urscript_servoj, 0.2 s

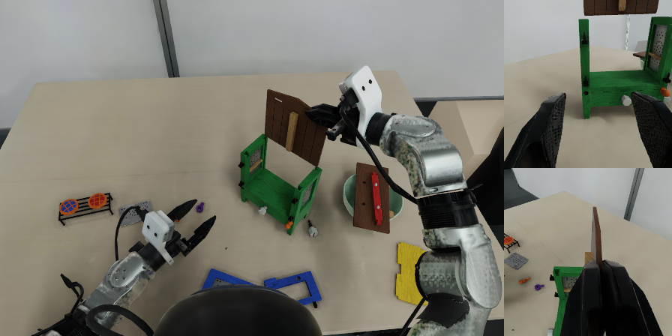R joints -88 -57 38 36 58 37 46, 440 -116 295, 64 72 -27, 75 -66 1, 4. L joints -29 55 -44 4 -55 -25 -12, 352 78 125, 72 -69 9, -69 -73 -1, 49. Camera 19 2 671, 63 -3 -78, -2 -100 2
servoj([-1.5314, -0.9985, 0.6547, 0.6286, 1.0195, 0.6454, 0.8014]) # right
rq_move(243) # right
servoj([-0.5131, 0.9519, -0.7759, 0.0735, -0.9681, -0.4318, -0.2066]) # left
rq_move(101) # left

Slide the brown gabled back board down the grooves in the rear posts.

servoj([-1.5122, -1.0022, 0.6493, 0.6121, 1.0277, 0.6409, 0.7910]) # right
rq_move(255) # right
rq_move(99) # left
